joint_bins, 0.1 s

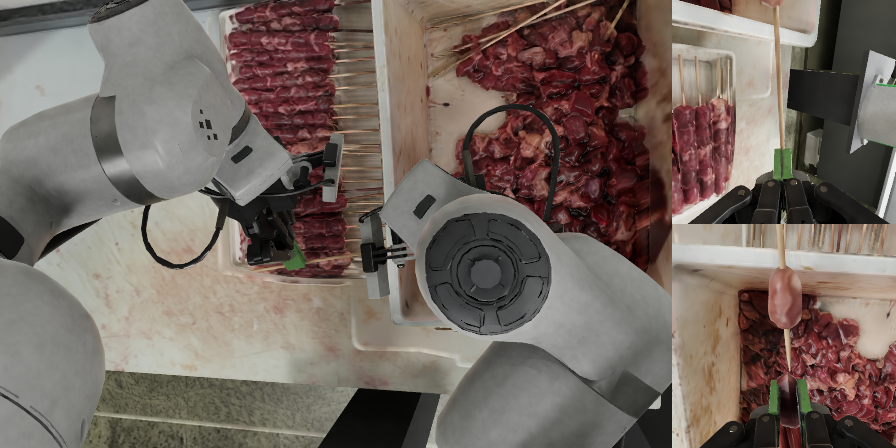R joints -7 22 39 -137 -23 153 -45, 398 34 192, -4 5 -100, 99 13 -3, 17. L joints -13 29 16 -119 -12 101 94, 373 254 211, -70 -13 -70, -69 -12 71, 3. Camera 462 9 859, -7 28 -96, -3 -96 -28

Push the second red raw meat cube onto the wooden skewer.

128 128 128 128 127 128 128 0 128 128 128 128 128 128 128 1
